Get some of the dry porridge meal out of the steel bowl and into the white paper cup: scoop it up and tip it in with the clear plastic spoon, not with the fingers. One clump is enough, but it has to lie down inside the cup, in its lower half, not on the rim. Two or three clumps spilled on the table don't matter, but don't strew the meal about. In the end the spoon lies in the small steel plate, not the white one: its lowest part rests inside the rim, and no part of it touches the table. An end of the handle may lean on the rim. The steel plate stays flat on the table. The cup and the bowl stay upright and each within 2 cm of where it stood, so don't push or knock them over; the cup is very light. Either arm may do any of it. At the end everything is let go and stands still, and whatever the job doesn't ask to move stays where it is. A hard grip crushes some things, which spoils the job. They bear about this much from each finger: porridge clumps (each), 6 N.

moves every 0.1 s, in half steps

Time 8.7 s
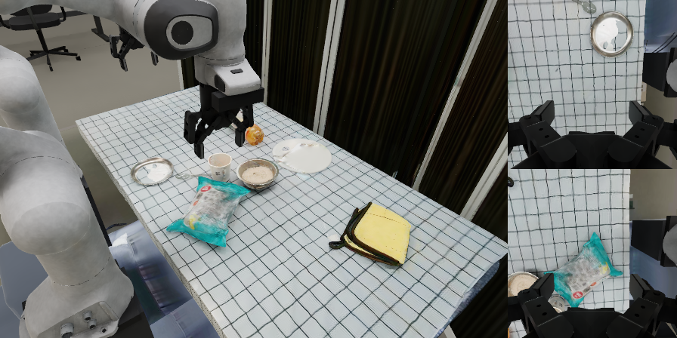C539 R481604391495600498417495444085e386515328 L411600497500600498418499442085e314516430

R519504512498508505500 L509514490500514500500
R539508524495514508500 L519530482500528500500
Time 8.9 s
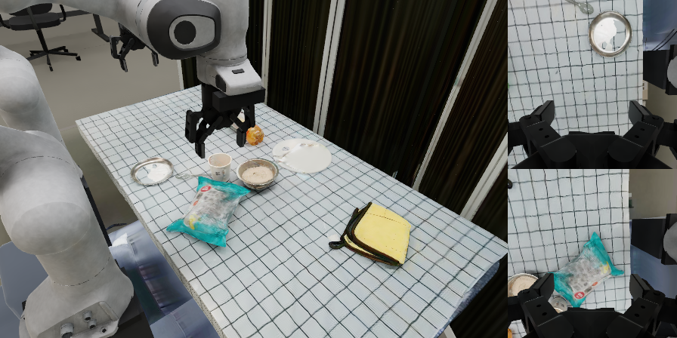C539 R483604392493600497415493448085e390514330 L412601496500600498414499449085e314515431

R574518549491524516486 L537558467500546500490
R592522564489534521486 L547572461500560500490
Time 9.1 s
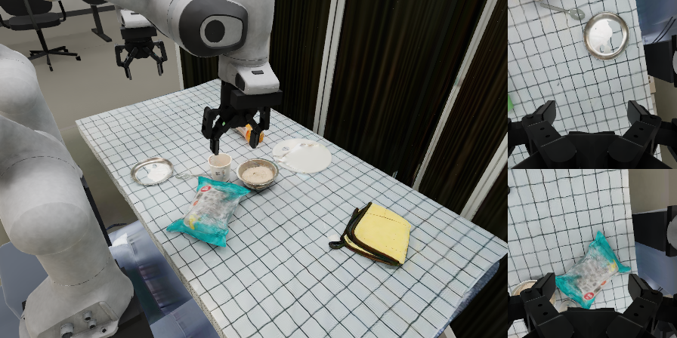C539 R491607397487599495411486458077e402510339 L416608492499600499406499467078e316514434

R601526571490536525480 L554578456500566500486
R600526569491536527489 L553576459502566499493
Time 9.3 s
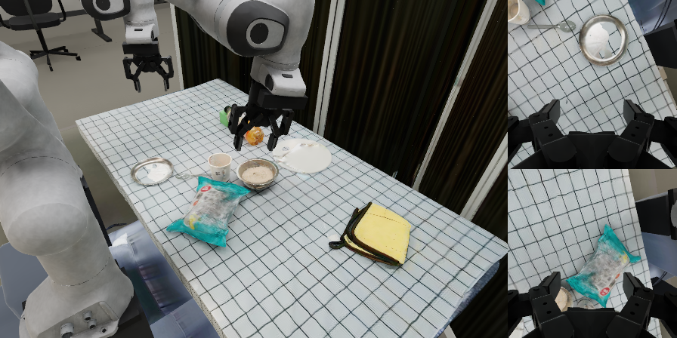C539 R501611405477597494407476471067e419508350 L421616487499600499400499492070e320512439

R595528567493538528482 L551576460501566497488
R593534568493540528489 L550578456499566498493
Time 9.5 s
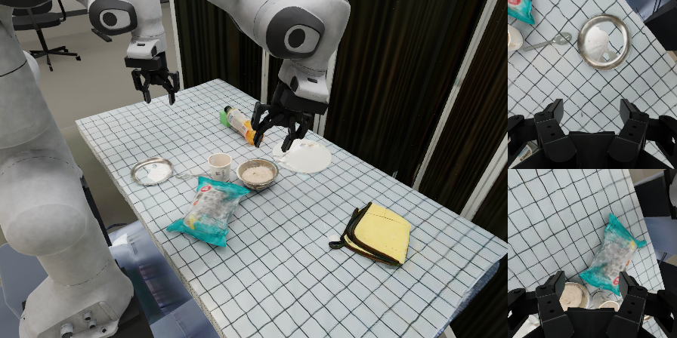C539 R511614412466594495407466486057e434511359 L426624482499600500402499518063e326510444

R593542568497542531482 L552578457500566500488
R590546569499542532490 L555576458500566500493
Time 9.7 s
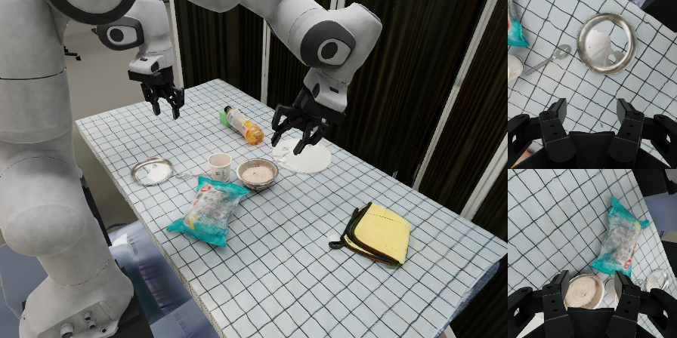C539 R520620419456590501410456501048e449518366 L432632477499600500409499542056e335508448

R581560564504546535483 L555576458500566500488
R575572559507550536492 L552576457499566498493
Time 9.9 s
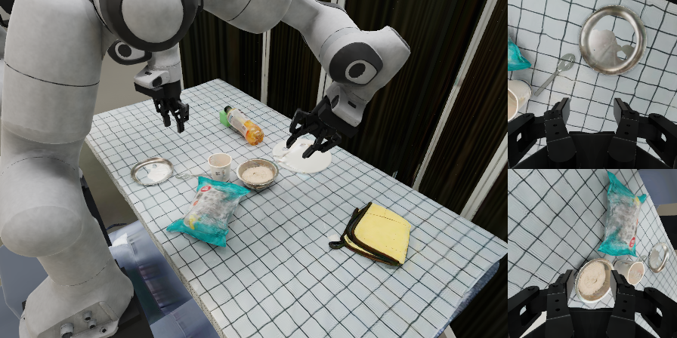C539 R528627425446583511418445516039e462528371 L437640472499600501423499564049e345508451

R543592546510552537491 L552576457499566498488
R517604534513554536500 L554576456498566501493
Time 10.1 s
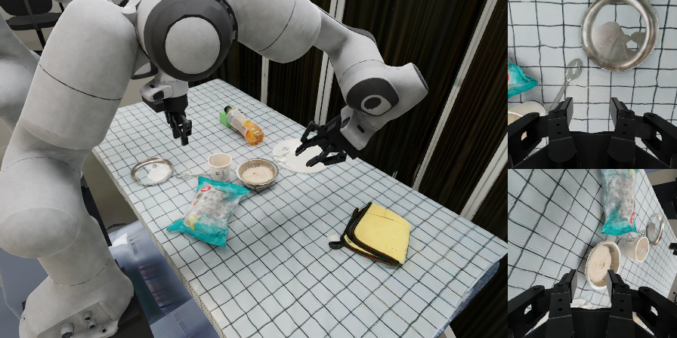C539 R532637429438574526432433529034e471537372 L442648467500600501442499581042e356509452

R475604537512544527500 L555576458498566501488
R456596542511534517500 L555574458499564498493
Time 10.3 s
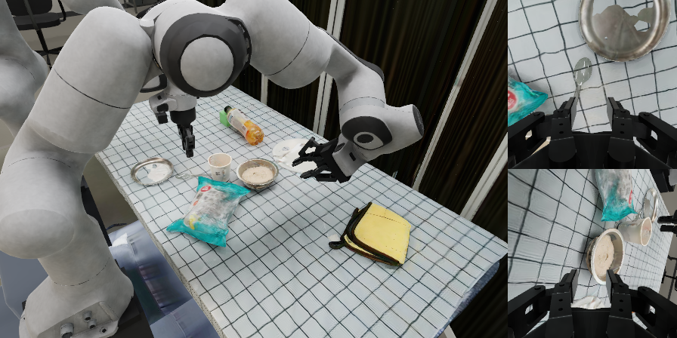C539 R529648432436567539444426536034e475541372 L448656462500600500464500593034e367511453

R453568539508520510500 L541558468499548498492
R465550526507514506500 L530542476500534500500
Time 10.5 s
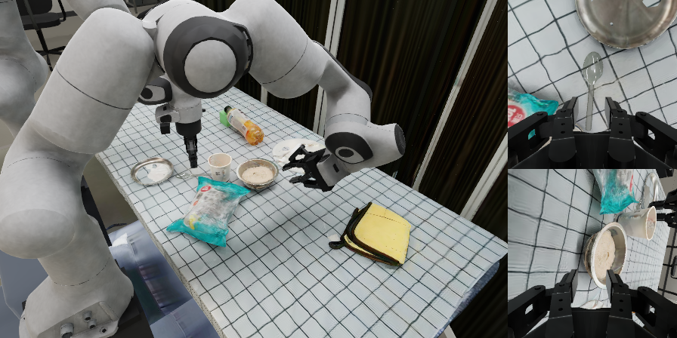C539 R524655436437564544448423537034e475542373 L451662459500600500480500598030e374514453

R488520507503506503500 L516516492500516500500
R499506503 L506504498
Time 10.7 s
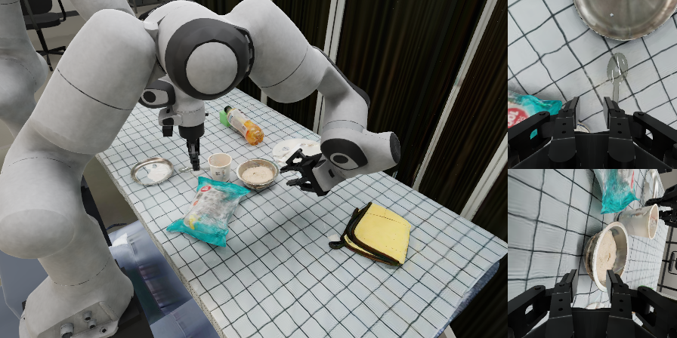C539 R523657437437563546450422537034e476542373 L453663458500600500485500599029e377515453

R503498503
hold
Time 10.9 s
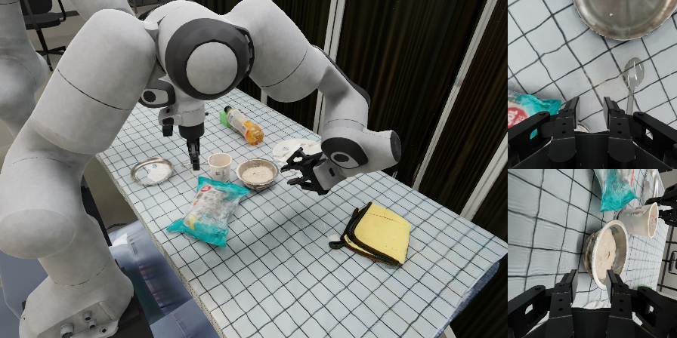C539 R523657437437563546450422537034e476542373 L453663458500600500484500599029e377515453

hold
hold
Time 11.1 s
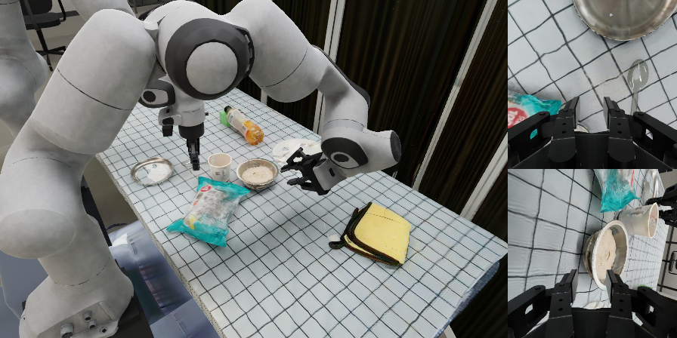C539 R523657437437563546450422537034e476542373 L453663458500600500484500599029e377515453

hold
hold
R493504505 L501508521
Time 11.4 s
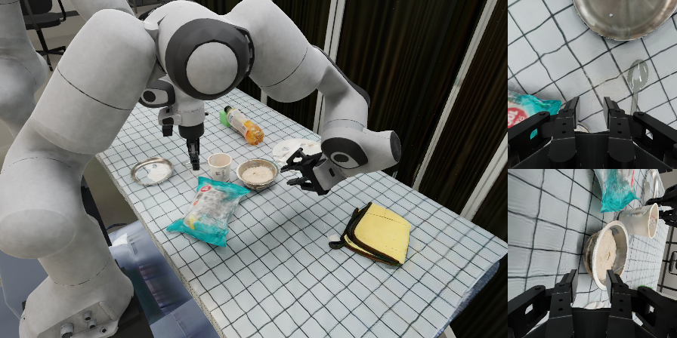C539 R523657437437563546450422537034e476542373 L452663459500600500484500599029e377515453

R489508511 L503514542500502500500
R485512512 L508524567
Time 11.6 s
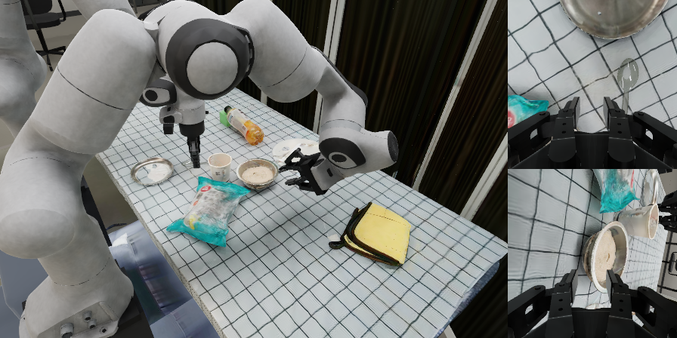C539 R521658438437563546450422537034e475542373 L452665464500600500485500599029e378516455

R486514514 L510528573500504500500
R487514511 L511524558
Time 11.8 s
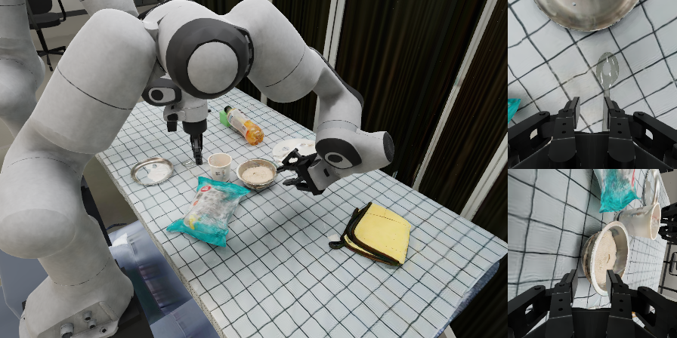C539 R520659439437563545450422538034e475542374 L453667472500600500486500599029e381517457

R489514511 L507516542
R494508507 L506508517
